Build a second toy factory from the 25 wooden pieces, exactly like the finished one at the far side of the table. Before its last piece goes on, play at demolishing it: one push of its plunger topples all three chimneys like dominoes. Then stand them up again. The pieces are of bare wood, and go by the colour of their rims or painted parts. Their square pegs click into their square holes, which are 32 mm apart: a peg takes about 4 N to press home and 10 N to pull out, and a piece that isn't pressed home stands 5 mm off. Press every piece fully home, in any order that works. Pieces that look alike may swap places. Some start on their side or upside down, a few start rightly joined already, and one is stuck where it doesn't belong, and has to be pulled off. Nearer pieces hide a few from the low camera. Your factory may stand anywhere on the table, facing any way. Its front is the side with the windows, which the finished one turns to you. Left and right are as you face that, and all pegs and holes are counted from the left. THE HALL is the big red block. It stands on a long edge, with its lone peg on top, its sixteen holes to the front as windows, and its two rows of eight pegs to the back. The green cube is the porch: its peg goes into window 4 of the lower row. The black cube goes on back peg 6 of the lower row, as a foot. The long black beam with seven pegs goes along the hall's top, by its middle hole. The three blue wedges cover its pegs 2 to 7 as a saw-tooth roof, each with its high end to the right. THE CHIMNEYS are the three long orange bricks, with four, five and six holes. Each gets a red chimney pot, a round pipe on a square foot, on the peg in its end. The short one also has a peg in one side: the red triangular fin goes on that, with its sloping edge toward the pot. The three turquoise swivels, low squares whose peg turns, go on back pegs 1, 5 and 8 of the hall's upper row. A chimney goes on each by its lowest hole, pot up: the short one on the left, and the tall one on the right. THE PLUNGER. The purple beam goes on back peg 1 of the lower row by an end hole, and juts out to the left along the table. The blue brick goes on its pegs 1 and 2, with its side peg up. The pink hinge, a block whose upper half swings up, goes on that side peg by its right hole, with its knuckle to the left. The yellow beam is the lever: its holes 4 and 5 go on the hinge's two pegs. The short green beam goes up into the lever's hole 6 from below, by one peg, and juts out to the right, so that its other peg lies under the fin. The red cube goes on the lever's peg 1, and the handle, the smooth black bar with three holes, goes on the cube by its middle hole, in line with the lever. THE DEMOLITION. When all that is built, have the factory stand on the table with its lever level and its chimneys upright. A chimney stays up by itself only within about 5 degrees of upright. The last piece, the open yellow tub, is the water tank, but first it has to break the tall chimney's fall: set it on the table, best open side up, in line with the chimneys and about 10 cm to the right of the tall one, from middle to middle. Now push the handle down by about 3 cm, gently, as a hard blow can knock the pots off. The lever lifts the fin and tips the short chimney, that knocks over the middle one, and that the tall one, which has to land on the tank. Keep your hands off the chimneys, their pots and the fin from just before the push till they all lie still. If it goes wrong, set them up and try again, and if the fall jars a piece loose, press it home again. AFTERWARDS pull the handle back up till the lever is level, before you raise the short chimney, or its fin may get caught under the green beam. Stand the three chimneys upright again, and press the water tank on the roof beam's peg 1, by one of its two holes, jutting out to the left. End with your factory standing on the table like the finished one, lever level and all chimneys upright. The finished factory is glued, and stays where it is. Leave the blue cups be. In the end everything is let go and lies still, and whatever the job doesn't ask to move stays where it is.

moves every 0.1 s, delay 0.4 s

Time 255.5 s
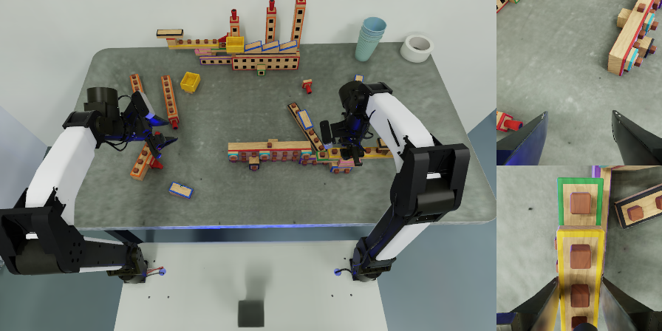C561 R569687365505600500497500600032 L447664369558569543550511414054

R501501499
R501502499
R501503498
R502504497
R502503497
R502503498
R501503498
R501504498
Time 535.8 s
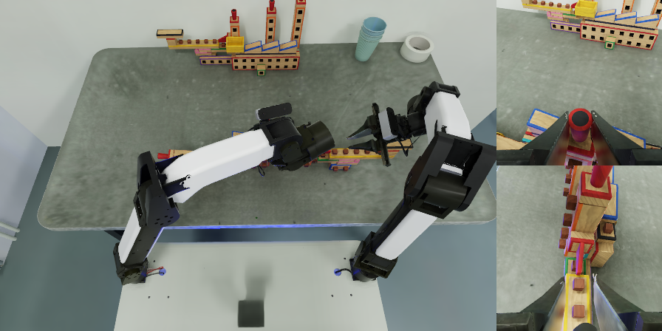C561 R566670364422563508496482598021 L510651368477550583596499528018

hold
hold
hold
hold
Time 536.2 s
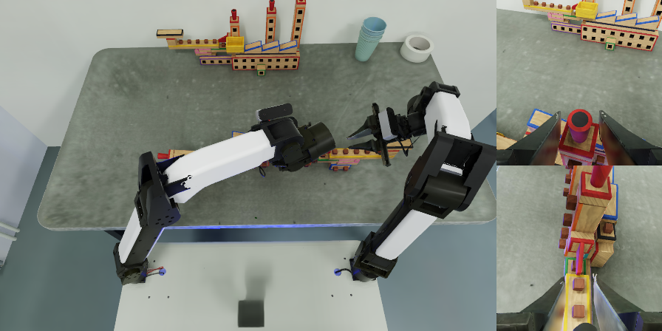C561 R566670364422563508496482598021 L510651368476549584596499528033

L496490488500501497500
L493479475499501493500
L481476477498502487500
L470481485497502483500
L476489495497501485500
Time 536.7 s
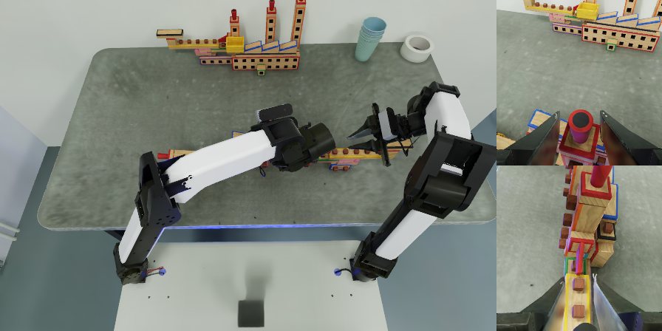C561 R566670364422563508496482598021 L510651367475549584596500528033

L478494498497502484500
L473500497497504483500
L479496498498504486500
L480497500499503485500
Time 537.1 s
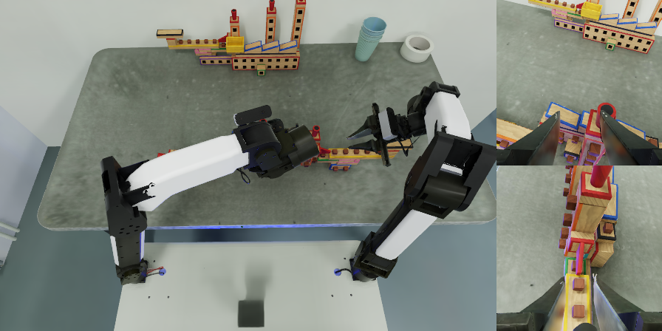C561 R566670364422563508496482598021 L502643360484552584595487527033

L475507499497504484500
L480504498497504486500
L481502499499504484500
L477510498498504483500
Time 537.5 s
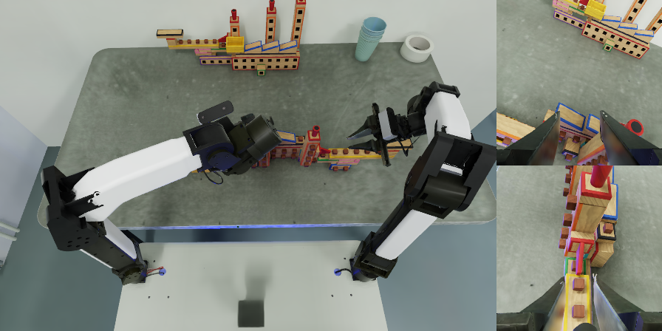C561 R566670364422563508496482598021 L491642359494556583592470526033

L479506499499504486500
L481505498499505485500
L477509498499505483500
L480506498499504486500
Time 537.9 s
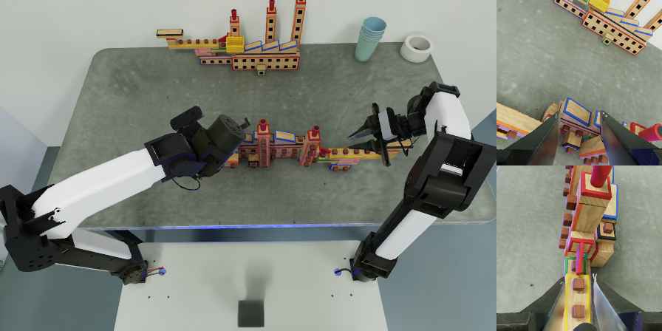C561 R566670364422563508496482598021 L481646358506559581586456526033

L482505498500505485500
L477508498500506483500
L481505498500505486500
L483503497501506485500
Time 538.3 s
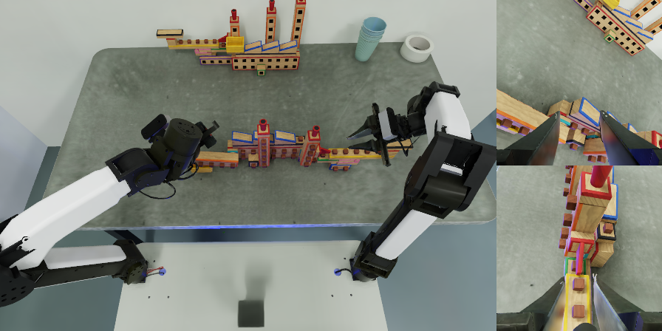C561 R566670364422563508496482598021 L470650358517558579577442526033

L477507497501506484500
L481504497501505486500
L484504497502507486500
L479507497502507485500
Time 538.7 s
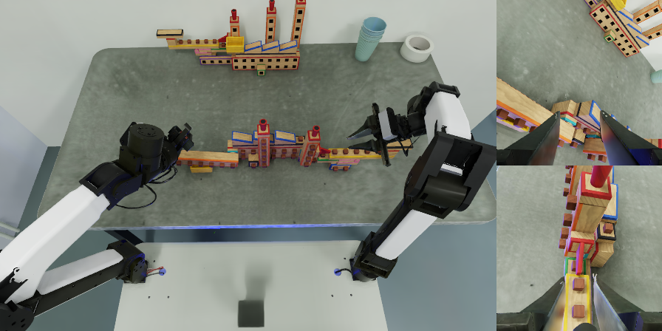C561 R566670364422563508496482598021 L460655357528556578566429527033

L481507497502506487500
L484508497503507487500
L482512498503507486500
L480514497503506487500
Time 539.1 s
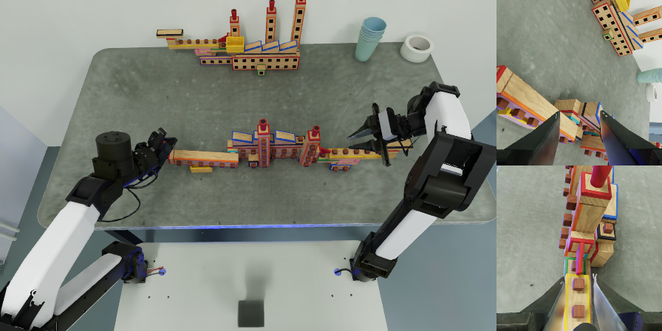C561 R566670364422563508496482598021 L449660356539552576552419529033

L482515497504507487500
L482516498505506488500
L484515499505506490500
L490507500506506494500
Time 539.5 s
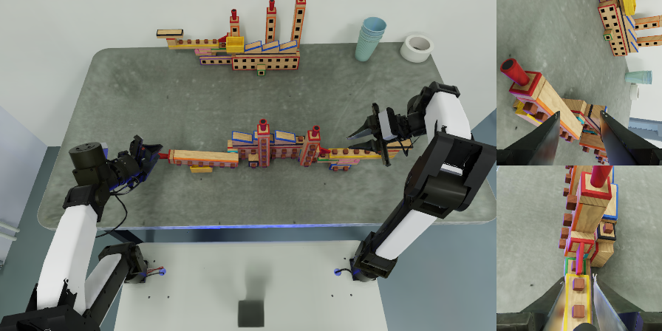C561 R566670364422563508496482598021 L441666356548547574538413531033

L494506501506505495500
L496506502505504496500
L496506502505503496500
L497503502505503497500
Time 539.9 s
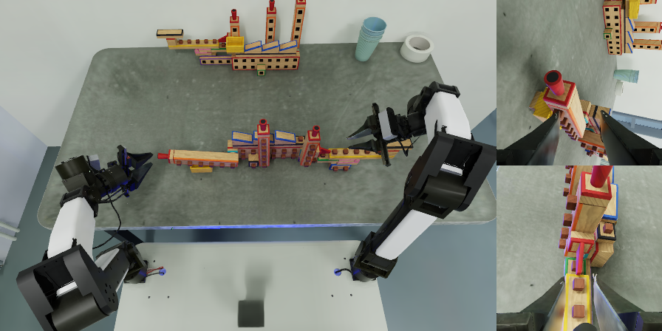C561 R566670364422563508496482598021 L431676355557539572522408532033

L499501501505503498500
L499500501505503499500
L499500501505503499500
L499500501505503498500
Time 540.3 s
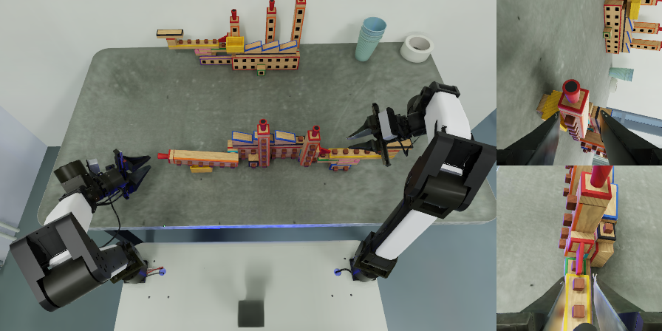C561 R566670364422563508496482598021 L429681355561535571516407532033

L499500501505503498500
L500498501505503499500
L502496501505503500500
L502494500505503500500
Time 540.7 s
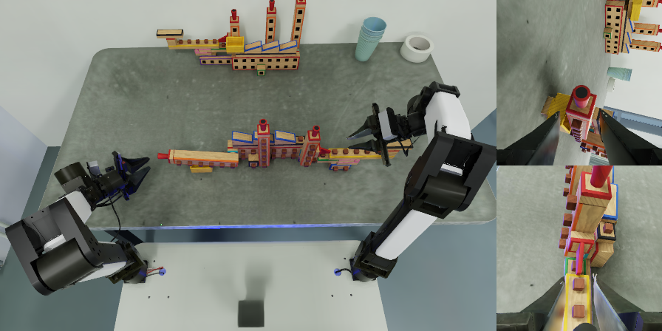C561 R566670364422563508496482598021 L427684356562533571514406531033

L502493500505502500500
L502493500505502500500
L502493500504502500500
L502495500503502500500
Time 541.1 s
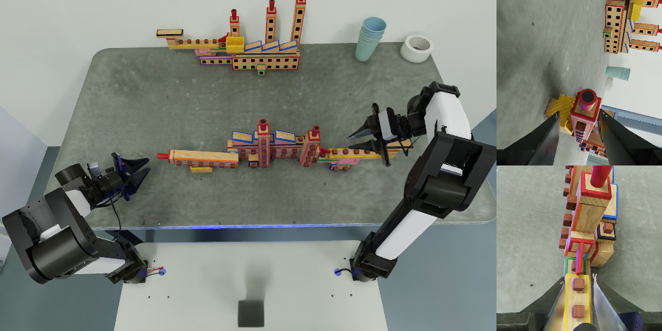C561 R566670364422563508496482598021 L427686356563532571512406531033

L501497500
hold
hold
hold
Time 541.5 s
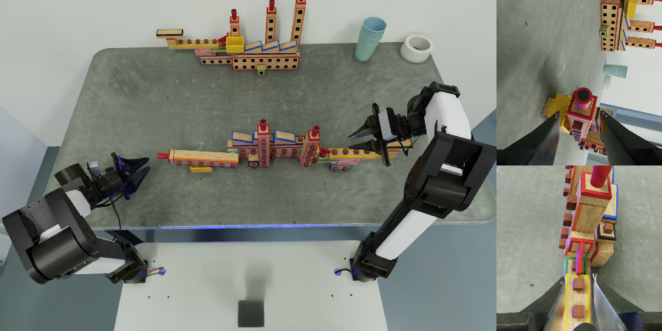C561 R566670364422563508496482598021 L427684356564529571513405528033

hold
L507502507
L512505512
L512506515
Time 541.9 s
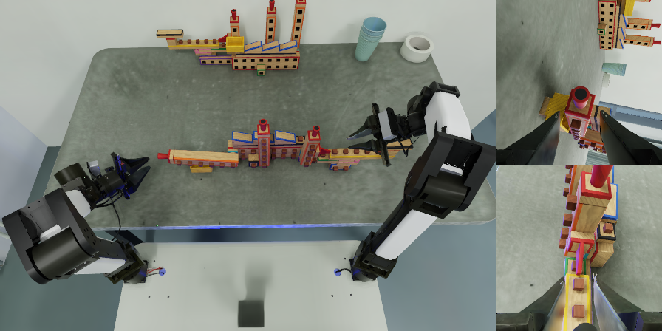C561 R566670364422563508496482598021 L427684356565529571513405527033

L505504510
L504503508
L505505508
L505505508499498500500
L504504507
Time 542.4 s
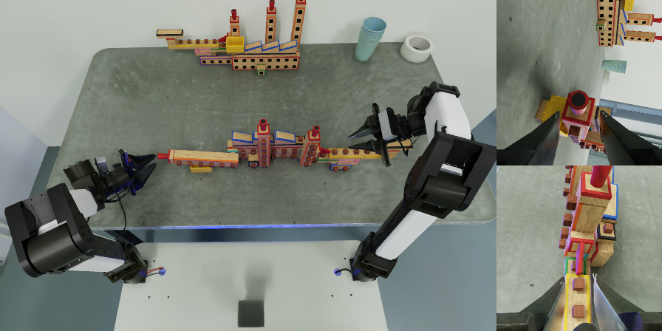C561 R566670364422563508496482598021 L431685360566528570514404525033

L504504507
L504504507499499500500
L504504506
L502504505
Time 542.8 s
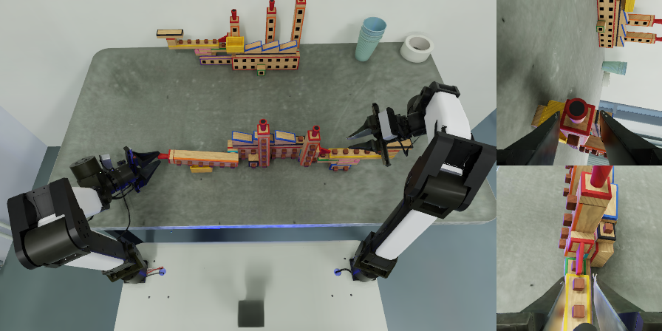C561 R566670364422563508496482598021 L434686362566528570514404525033

L500503503
L499502502
L499502501499498500467
L498502501499498500467
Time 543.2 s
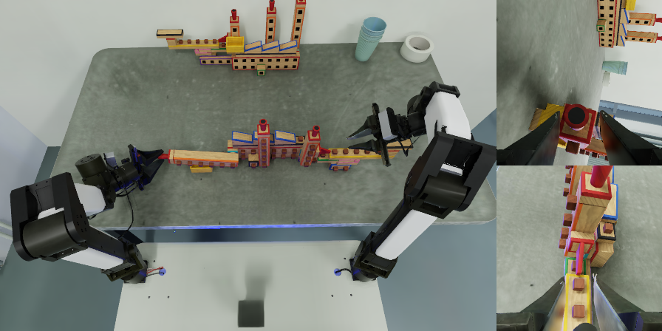C561 R566670364422563508496482598021 L436686364566528570514404525033

L499502501499499500481
L499501501500499501484
L499501501500499501484
L499501501500499501484
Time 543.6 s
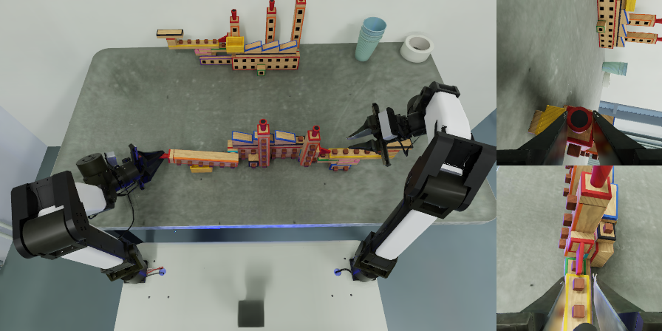C561 R566670364422563508496482598021 L436687365566528570514404525019

hold
hold
hold
hold
hold
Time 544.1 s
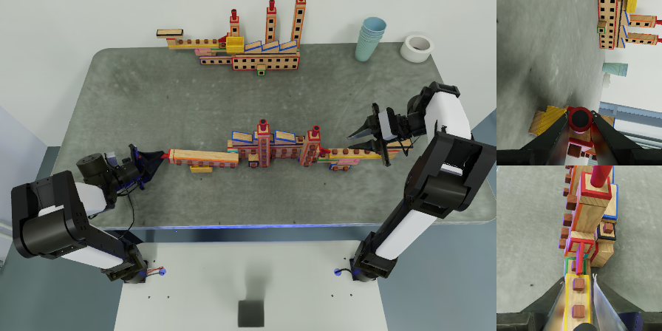C561 R566670364422563508496482598021 L436687365565528570514404525018

L501493500500500504490
L502487500500500507490
L505478500500500513490
L508472499499500517490
L511469498499500519490
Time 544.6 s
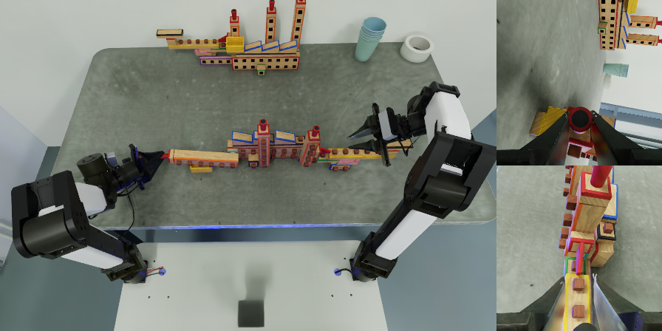C561 R566670364422563508496482598021 L436687365565529571515404526018

L512470498498499519490
L514472498498499519490
L516472498498500519490
L518473498498500519490
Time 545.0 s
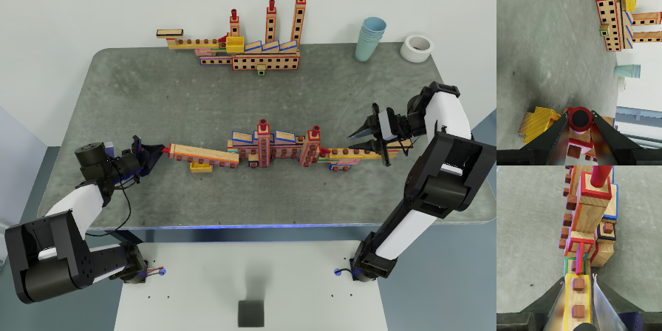C561 R566670364422563508496482598021 L437679365559537571529407525018

L519474498499499519490
L521476498499499519490
L522477498499499519490
L524479498498499519490
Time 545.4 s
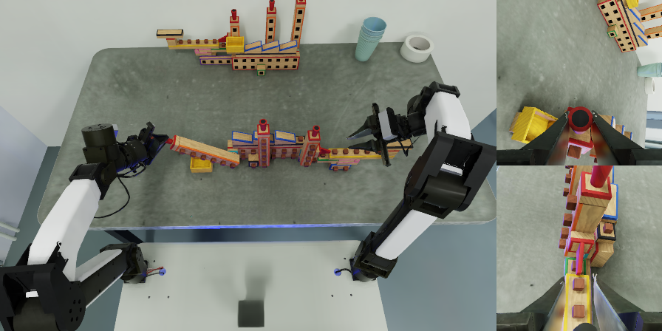C561 R566670364422563508496482598021 L444666365546554571554420526018

L524480498498498519490
L525483499498498519490
L526484498498498518490
L528486498498498518490
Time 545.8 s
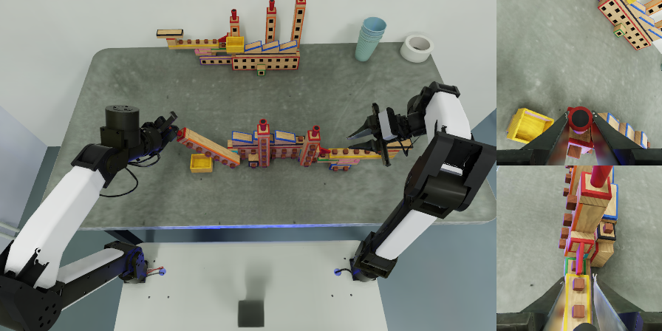C561 R566670364422563508496482598021 L453656365531564571573436526018

L528488498499498519490
L529490499499498519490
L526492499499498518490
L516496499499498512490
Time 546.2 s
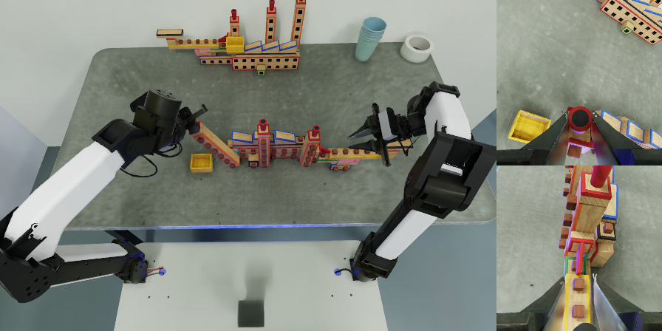C561 R566670364422563508496482598021 L464649366514570570586457526018

L513498498499498510490
L513498499499498509490
L512499499500498510490
L510499499500498508490
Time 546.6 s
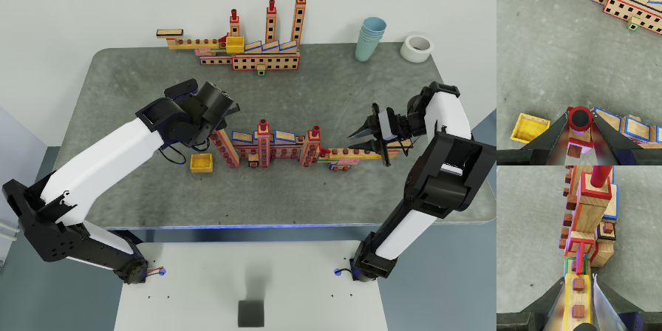C561 R566670364422563508496482598021 L476645366497572570594479526018

L507499499499499506490
L505500499499499505490
L505500499499499505490
L505500500500498506490
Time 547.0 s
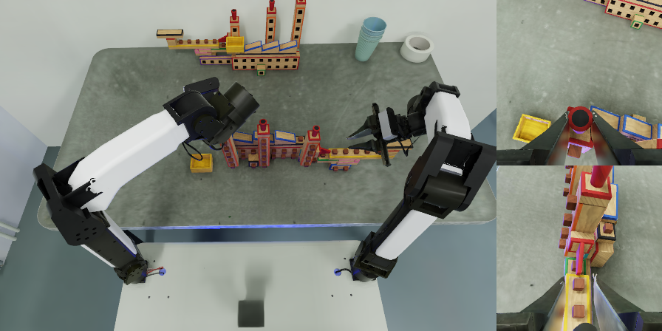C561 R566670364422563508496482598021 L481644366489571569596488527018

L505500500500498506490
L503500500500498505490
L500500499500499503490
L498500499
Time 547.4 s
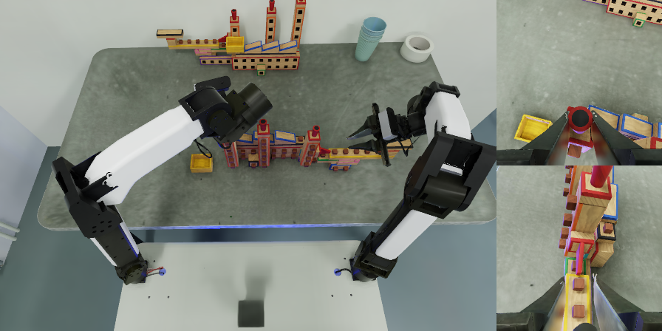C561 R566670364422563508496482598021 L484644366484571569596495527018

L497500500
L497500500
L498500500
L498500499
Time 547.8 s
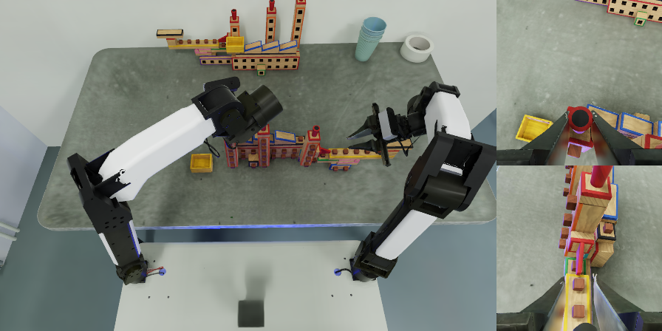C561 R566670364422563508496482598021 L487644366481570569596499527018

L498500500
hold
L499500500501499500517
L499500500501500500517
L499500500500500500514
L502501499
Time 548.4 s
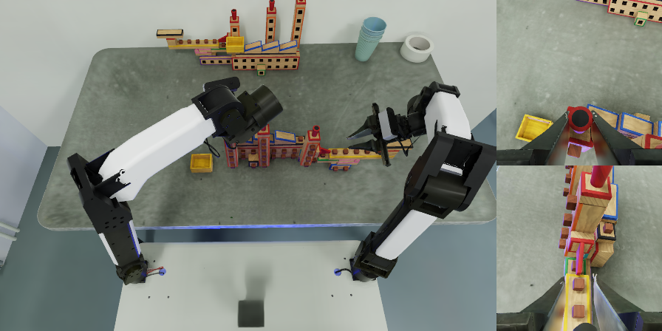C561 R566670364422563508496482598021 L487644366481570569596499528018

L502502499
L502503498
L502503499
L501497485500501500540
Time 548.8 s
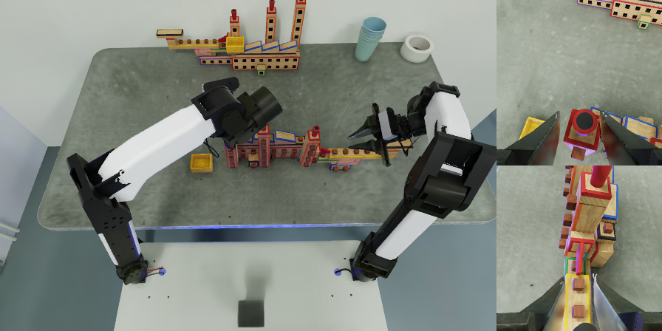C561 R566670364422563508496482598021 L485643366479569570596500529033

L500493471502502500540
L499492474503502500537
L492503479505502501518
L487516479506503501507
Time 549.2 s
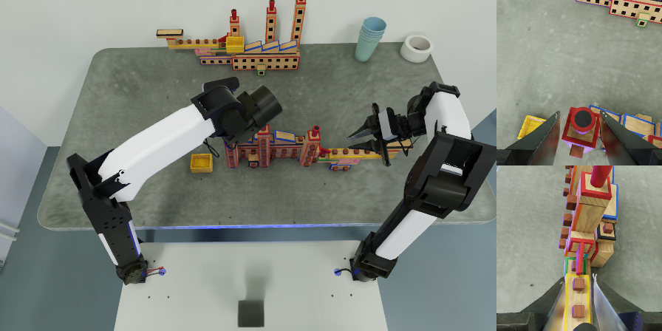C561 R566670364422563508496482598021 L486643366480570569596500528040

L488518477507504500500
L489520484507504499500
L487525489507503499500
L486528490507504499500
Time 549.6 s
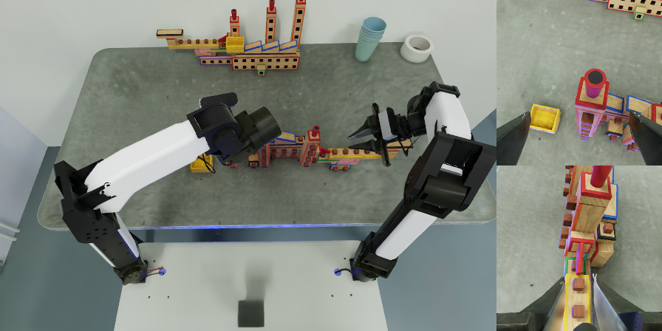C561 R566670364422563508496482598021 L485644355482568571597501523083

L487528494507504499500
L487529497507504499500
L487529499507504499500
L487529501507504499500
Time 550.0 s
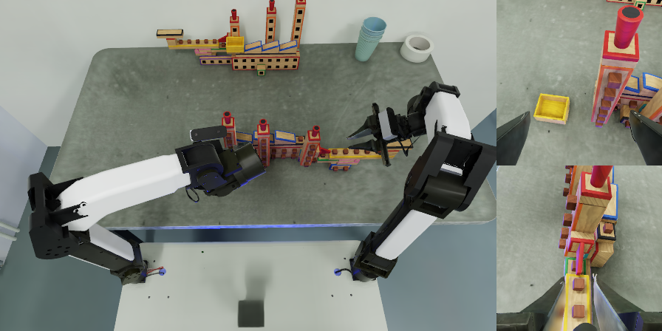C561 R566670364422563508496482598021 L479655348486563576598501517083

L487529503506503499500
L487529505506503499500
L487528507506503499500
L489526509506503498500
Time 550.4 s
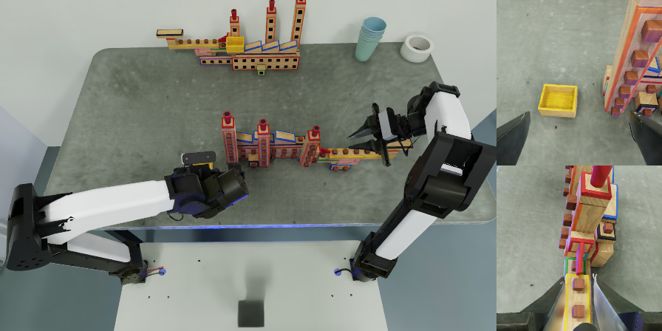C561 R566670364422563508496482598021 L473668345490559580599501511083

L491523509505503498500
L496515506503503498500
L498512507503503498500
L498511508502502498500
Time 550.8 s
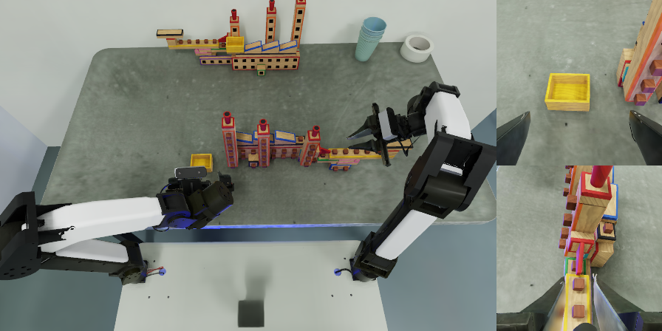C561 R566670364422563508496482598021 L467681346493554584600501507083

L499510508
L500507507
L500507505501501499500
L500506504
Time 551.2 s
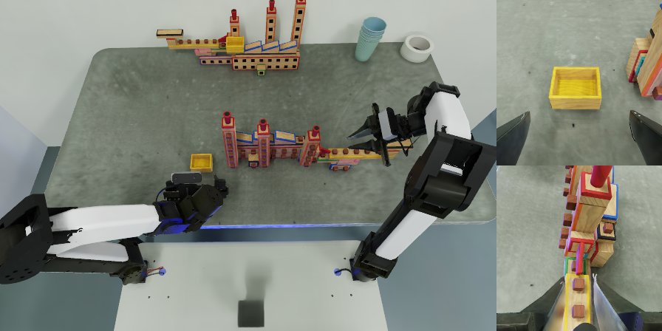C561 R566670364422563508496482598021 L464689348496551586600501505083

L500505504502501499500
L499505504
L499505504
L501503503
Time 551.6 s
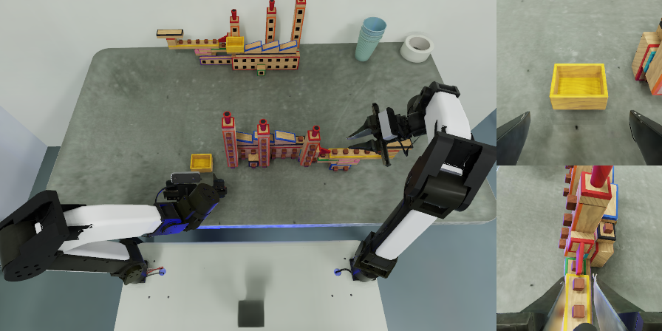C561 R566670364422563508496482598021 L463692350496551586600501504083

L502500502
L502499501
hold
hold
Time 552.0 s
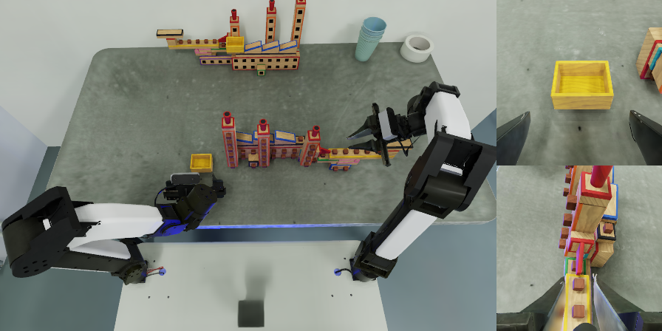C561 R566670364422563508496482598021 L462695351496550587600501504083

L501504509
L501508516500501499500
L502509518
L503504511
L502503509
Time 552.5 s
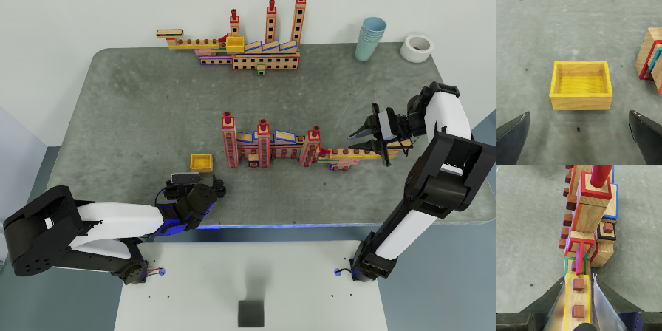C561 R566670364422563508496482598021 L462695352497550587600500503083

L502503510501501499500
L502503510
L502502509
L502502508
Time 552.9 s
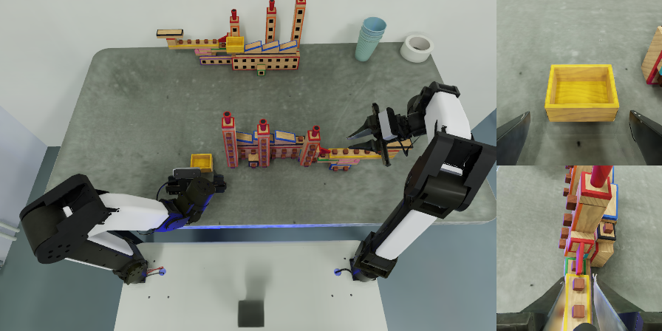C561 R566670364422563508496482598021 L462698357497550587600500503083

L502503507
L502502508
L501502506
L501500503
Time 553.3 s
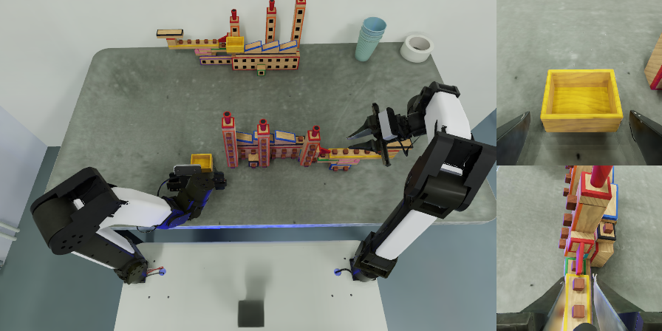C561 R566670364422563508496482598021 L462700360498550587600500502083

hold
L501500501500501499460
L501500501500501499460
L501500500500501499460
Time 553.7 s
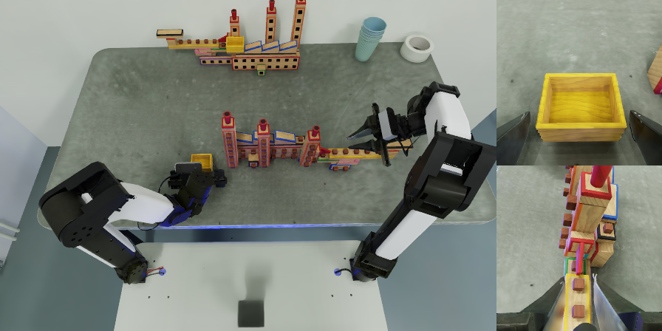C561 R566670364422563508496482598021 L462701362498550587600500502083

L500500499500500500460
L500500500500500500460
L500500500500500500460
hold
